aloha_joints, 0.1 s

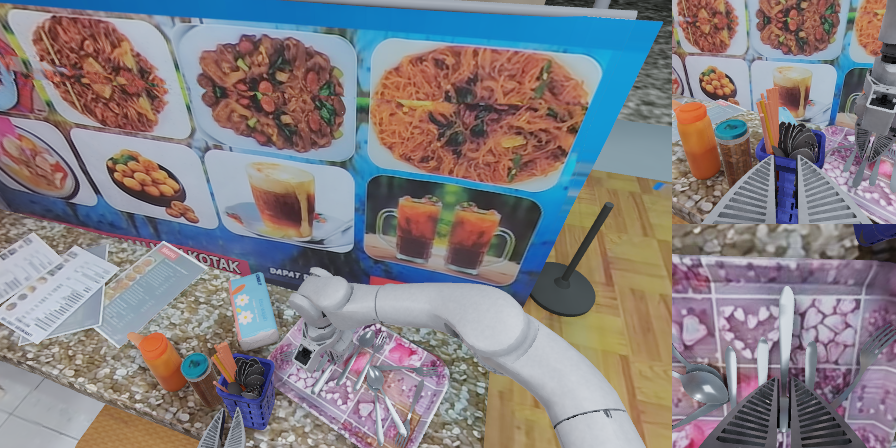R joints 42 3 -118 -68 9 -15 66, 531 68 54, 15 -10 -98, 56 83 0, 11. L joints 139 48 -16 -157 -34 -5 40, 336 271 199, 93 3 -37, 4 -100 1, 21. Camera 20 46 1029, 71 1 -70, -1 -100 -3
[2.419, 0.844, -0.284, -2.744, -0.588, -0.093, 0.695, 0.17, 0.730, 0.047, -2.062, -1.187, 0.153, -0.261, 1.156, 0.09]

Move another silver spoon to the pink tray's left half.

[2.419, 0.844, -0.284, -2.744, -0.588, -0.093, 0.695, 0.18, 0.706, 0.088, -2.096, -1.131, 0.184, -0.268, 1.128, 0.00]
